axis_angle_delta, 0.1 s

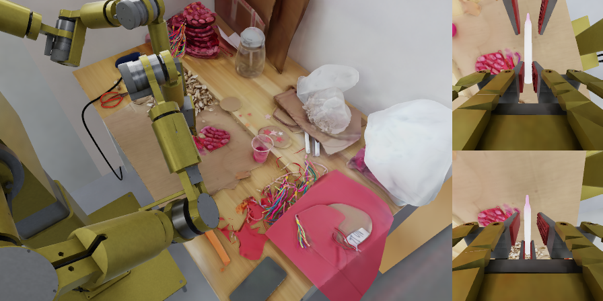R 419 -43 93, 7 21 -98, -94 35 0, 29. L 445 24 93, -10 -27 -96, -94 34 1, 12. Camera 182 -609 857, 34 48 -81, 81 -58 0

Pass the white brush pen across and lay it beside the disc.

right position: -0.3 -1.9 2.3; rotation: -0.84 0.52 -0.14 0.6; gripper: 3.0
left position: 0.4 0.9 0.0; rotation: -0.09 -0.14 0.99 2.6; gripper: 0.5
